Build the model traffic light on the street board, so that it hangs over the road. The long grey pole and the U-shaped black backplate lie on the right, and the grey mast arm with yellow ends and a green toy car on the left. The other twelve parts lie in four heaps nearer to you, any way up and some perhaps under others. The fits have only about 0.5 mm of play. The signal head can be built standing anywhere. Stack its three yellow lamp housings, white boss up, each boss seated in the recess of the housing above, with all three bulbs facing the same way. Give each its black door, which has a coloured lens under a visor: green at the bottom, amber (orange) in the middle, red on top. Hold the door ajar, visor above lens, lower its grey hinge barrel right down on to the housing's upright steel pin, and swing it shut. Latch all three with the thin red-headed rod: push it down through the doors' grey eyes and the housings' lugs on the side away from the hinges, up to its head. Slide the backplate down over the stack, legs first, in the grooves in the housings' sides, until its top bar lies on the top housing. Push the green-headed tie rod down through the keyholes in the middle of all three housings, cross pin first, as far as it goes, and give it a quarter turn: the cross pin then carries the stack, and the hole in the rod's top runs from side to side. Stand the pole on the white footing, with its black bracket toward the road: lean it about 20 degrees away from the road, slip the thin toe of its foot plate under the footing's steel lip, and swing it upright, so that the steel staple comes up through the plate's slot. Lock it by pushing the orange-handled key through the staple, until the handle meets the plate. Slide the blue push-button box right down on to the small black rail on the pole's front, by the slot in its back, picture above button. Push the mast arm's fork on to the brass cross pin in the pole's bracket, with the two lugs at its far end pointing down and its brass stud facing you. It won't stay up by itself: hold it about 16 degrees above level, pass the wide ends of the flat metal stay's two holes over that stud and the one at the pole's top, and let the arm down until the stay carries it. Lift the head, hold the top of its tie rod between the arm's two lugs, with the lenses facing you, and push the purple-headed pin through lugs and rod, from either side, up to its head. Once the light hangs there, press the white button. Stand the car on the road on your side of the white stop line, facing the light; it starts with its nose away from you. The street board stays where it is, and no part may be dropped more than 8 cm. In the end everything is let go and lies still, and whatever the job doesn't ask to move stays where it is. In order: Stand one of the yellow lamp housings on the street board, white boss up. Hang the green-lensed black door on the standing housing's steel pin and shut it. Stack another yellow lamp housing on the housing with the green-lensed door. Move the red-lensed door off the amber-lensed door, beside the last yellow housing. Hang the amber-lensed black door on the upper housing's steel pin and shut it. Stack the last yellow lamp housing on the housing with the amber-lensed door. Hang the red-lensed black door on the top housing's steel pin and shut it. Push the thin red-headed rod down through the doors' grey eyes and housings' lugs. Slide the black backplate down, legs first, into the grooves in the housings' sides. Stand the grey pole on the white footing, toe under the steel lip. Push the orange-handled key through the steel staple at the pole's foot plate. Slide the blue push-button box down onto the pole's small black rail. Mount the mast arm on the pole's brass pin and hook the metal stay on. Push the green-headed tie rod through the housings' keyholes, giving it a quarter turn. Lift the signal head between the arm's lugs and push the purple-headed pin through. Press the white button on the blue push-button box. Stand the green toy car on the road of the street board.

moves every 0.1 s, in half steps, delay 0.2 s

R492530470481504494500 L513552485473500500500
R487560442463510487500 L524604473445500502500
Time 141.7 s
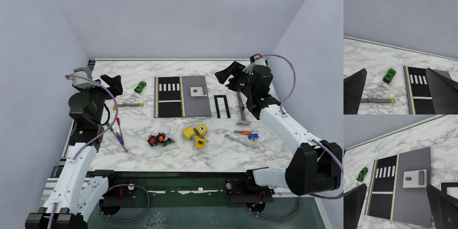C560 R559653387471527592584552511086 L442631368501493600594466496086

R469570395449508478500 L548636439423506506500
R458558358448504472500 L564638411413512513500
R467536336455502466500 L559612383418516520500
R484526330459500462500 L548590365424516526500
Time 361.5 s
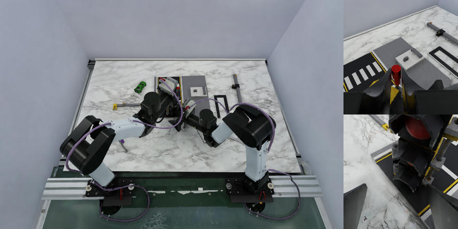C560 R505699363420514559559498581085 L511662378555500583583497445013

R497508499
R499508498
R498506496 L501502502
R498504496 L501502502502502499490
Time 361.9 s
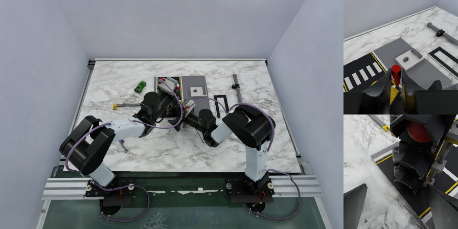C560 R504700363420514559559498580085 L511662378555500583583497445013

R499502498 L499506503
R500502500 L500508500
L500516500
L502524499
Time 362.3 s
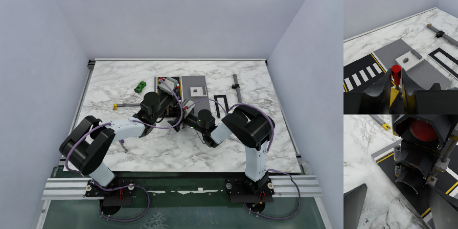C560 R504700363421515560560498580085 L511660378555498583583496445013

L500526500
L500528500
L500532500495502503490
L499532498495502503490
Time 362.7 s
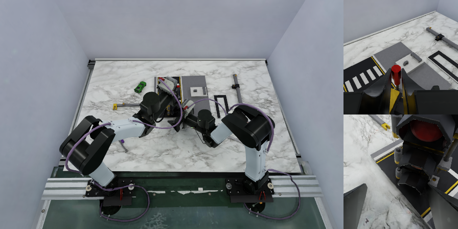C560 R504700363421515560560499580085 L511659378555496583583496444013

L501532497495502503490
L501530497493504503490
L501530497494504505490
L503530496492504506490
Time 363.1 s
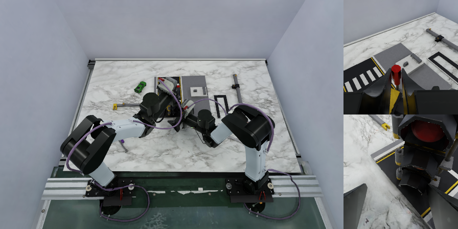C560 R504700363421515560560499580085 L511659378555494583583496444013

L501528497492502506490
L499524498491500504490
L497512499
L496504500
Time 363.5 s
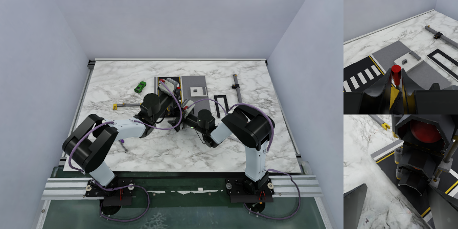C560 R504700363421515560560499580085 L512663378557497582582497442013

L496502500
L496502500
L496500500
L496500500
L496500500
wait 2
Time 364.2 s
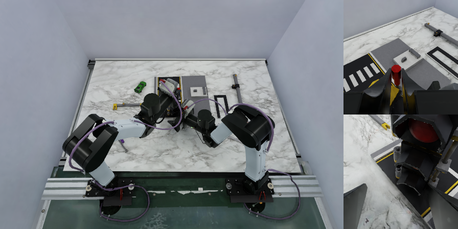C560 R504700363421515560560499580085 L511663378557498582582496443013

hold
hold
hold
hold
